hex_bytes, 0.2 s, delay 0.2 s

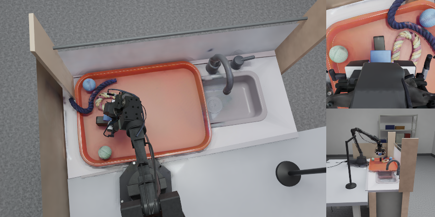R -98 782 193, -36 93 5, 10 -1 99, 28. Camera 947, 5 96 27, 100 -5 0

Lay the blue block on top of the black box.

86E80284381B7EB7B6FFF
